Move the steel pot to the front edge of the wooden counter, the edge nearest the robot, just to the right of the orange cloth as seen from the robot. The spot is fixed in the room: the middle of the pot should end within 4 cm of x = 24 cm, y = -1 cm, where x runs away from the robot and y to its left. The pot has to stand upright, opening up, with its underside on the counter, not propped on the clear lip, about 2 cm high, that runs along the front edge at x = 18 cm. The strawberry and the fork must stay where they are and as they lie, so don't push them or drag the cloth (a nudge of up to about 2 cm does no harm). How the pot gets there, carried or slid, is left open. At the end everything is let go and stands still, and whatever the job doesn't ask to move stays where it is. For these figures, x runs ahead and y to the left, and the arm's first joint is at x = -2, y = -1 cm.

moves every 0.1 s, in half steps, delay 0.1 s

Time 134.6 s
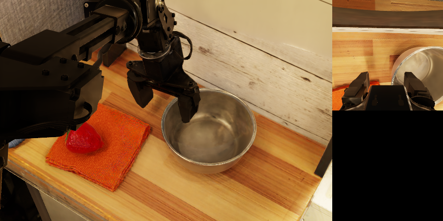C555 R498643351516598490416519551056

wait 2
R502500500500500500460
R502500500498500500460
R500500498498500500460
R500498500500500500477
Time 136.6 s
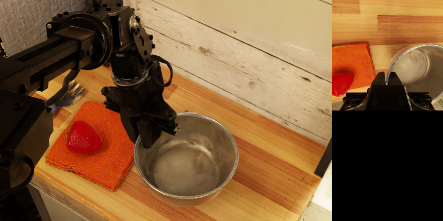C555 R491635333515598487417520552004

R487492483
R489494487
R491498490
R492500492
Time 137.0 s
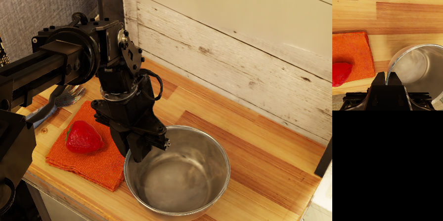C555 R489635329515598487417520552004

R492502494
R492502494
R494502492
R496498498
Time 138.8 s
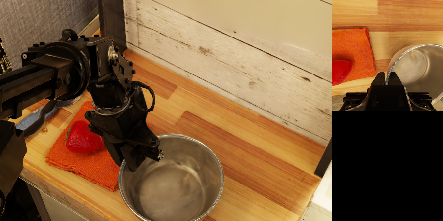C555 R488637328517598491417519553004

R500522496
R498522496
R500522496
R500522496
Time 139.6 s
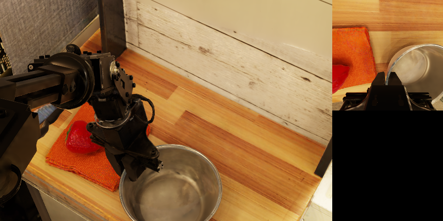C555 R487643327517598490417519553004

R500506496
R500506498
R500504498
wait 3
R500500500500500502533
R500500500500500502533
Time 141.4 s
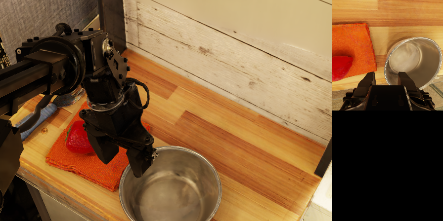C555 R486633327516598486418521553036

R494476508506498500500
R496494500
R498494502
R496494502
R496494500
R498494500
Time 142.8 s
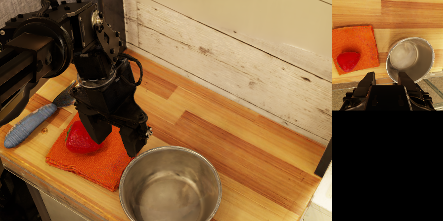C555 R485628329516598489417520553036

hold
hold
hold
hold
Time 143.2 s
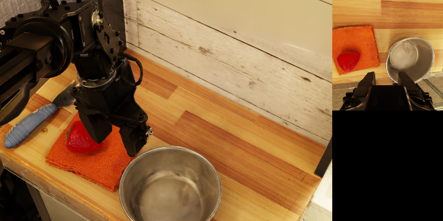C555 R485627329516598489417520553036

hold
hold
hold
hold
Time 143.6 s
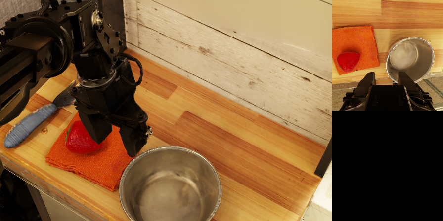C555 R485627329516598489417520553036

done
